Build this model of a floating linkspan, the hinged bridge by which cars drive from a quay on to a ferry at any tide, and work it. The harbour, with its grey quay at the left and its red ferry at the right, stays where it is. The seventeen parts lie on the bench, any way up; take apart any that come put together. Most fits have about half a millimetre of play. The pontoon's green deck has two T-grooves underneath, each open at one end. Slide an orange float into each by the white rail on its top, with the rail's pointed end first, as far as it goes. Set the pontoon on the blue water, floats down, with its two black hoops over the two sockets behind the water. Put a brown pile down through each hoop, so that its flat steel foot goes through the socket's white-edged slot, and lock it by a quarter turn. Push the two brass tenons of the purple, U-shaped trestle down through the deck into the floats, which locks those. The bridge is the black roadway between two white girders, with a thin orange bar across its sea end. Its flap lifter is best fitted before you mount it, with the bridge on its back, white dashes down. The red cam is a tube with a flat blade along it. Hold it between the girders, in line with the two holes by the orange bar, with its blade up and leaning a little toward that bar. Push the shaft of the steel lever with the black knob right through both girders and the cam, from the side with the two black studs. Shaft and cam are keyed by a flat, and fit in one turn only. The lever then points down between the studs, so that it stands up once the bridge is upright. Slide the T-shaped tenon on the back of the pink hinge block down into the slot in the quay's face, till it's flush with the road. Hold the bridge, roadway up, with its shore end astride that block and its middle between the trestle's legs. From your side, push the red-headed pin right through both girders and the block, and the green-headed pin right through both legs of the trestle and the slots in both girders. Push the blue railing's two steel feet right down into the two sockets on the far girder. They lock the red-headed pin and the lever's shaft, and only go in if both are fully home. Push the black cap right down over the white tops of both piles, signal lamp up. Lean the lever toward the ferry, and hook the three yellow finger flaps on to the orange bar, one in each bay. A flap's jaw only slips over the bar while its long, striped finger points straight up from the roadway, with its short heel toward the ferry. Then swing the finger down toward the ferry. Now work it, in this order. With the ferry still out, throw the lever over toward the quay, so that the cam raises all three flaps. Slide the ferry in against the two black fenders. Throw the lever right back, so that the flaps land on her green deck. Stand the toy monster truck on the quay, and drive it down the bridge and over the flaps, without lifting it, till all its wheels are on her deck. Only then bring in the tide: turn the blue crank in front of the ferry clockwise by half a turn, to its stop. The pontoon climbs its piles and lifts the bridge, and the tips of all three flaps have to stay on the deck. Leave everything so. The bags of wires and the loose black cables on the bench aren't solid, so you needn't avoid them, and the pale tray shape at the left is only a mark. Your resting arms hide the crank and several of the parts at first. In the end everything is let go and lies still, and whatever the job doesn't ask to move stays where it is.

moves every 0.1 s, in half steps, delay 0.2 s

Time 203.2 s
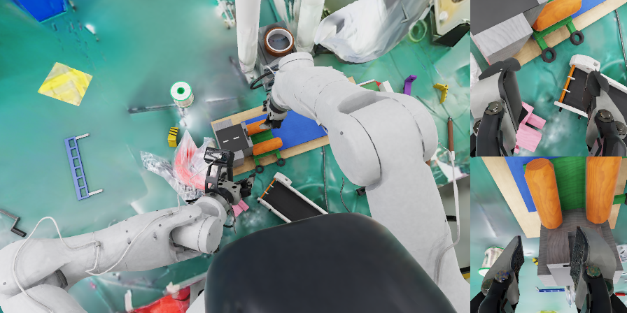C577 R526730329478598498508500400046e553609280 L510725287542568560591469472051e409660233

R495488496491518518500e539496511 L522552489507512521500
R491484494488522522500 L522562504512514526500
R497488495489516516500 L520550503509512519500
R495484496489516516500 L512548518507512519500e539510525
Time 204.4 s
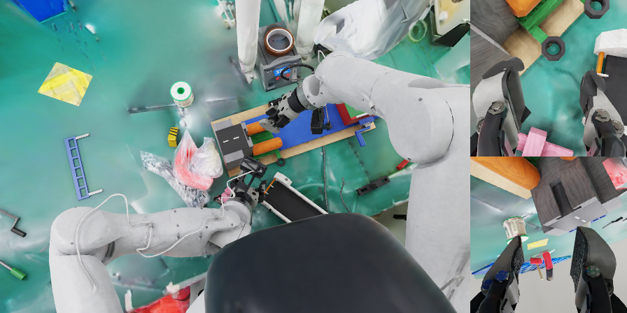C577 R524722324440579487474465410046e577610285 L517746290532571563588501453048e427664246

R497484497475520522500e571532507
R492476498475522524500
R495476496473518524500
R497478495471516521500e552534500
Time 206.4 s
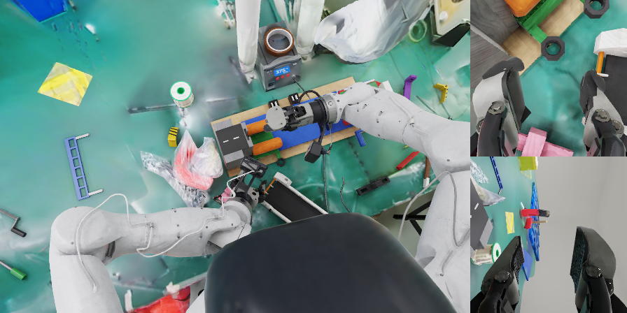C577 R521702316404495474503400508046e610652282 L517746290532571563588501453048e427664246

R499494502481500509500e499534489
R498492499485498508500e501532488
R502486501485498510500
R502488501482498512500
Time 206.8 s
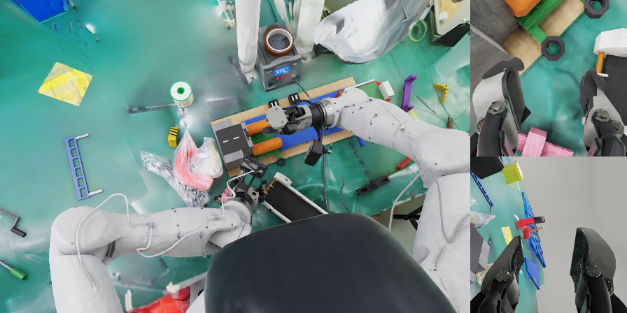C577 R520700314406479474513405529046e608660280 L517746290532571563588501453048e427664246

R500490500485498510500
R501494504492502506500
R504496507
R504498507
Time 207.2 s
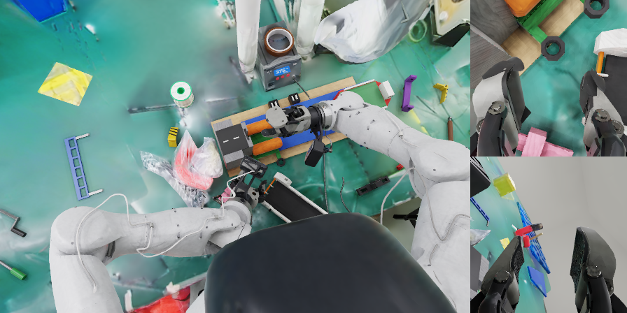C577 R520698313408471474518409538046e609666277 L517746290532571563588501453048e427664246

R503498505
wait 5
L506512510
L513524522
L513530527
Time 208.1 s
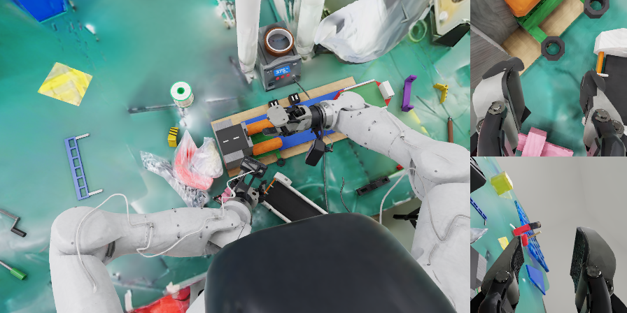C577 R521697314408471475518409538046e609667276 L518747290533571563588501453048e428664246

L515530527
L513528527502498501500
L513528527
L511522520
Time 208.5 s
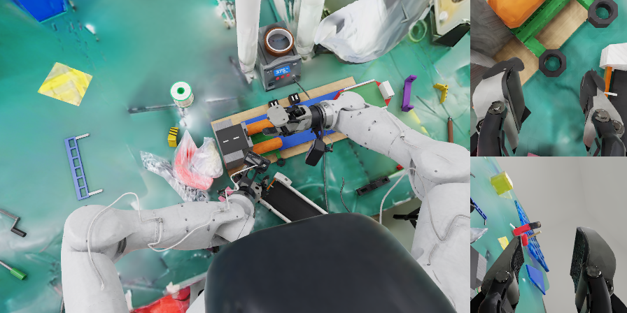C577 R521697314408471475518409538046e609667276 L521753295532571563588502453048e432667247

L508514517
L506506510
L503500505
L502498501501498498460
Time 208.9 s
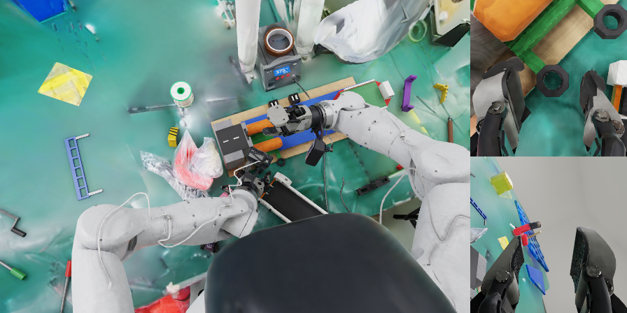C577 R521697314408471475518409538046e609667276 L522756298532571563588502453048e435669247

L502498501501498498460
L500500500500500500466
L500498500500500500474
L500498500500500500474
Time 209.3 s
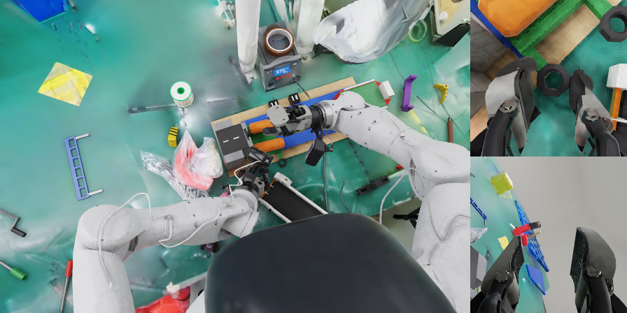C577 R521697314408471475518409538046e609667276 L522756298532570564589502454028e436669247

L500500500500500500474
L508480502
L515462504
L522448510
L524446511
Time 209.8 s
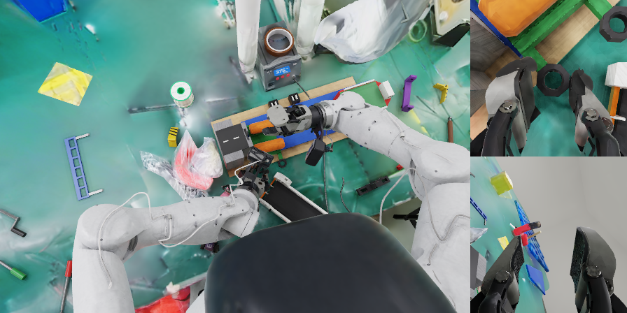C577 R521697314408471475518409538046e609667276 L523755298531571563589502454028e436669248

L514466508e499494502
L507484506e497504497
hold
hold
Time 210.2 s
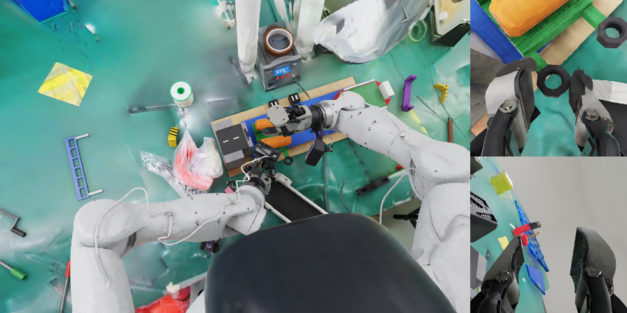C577 R521697314408471475518409538046e609667276 L526747300532570563588502453028e436666249

hold
L507510504
L515522506
L517526507
L515524504
